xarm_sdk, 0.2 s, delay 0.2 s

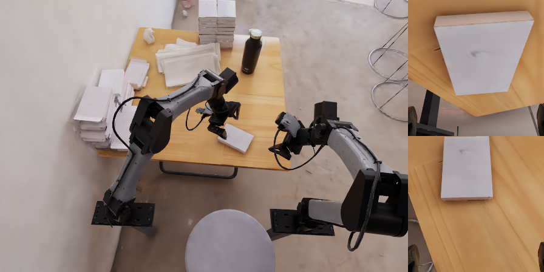R 269 -227 116, 30 59 -75, 89 -46 -1, 98. L 326 -56 91, -18 -41 -89, 88 -47 4, 97. Camera -143 26 867, 48 2 -88, 4 -100 0
right.set_servo_cartesian([268.7, -226.7, 115.5, -179.1, -41.8, 61.7])
right.set_gripper_position(844)
left.set_servo_cartesian([326.1, -55.6, 90.8, 177.6, 26.4, 61.0])
left.set_gripper_position(842)

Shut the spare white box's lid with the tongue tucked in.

finish()
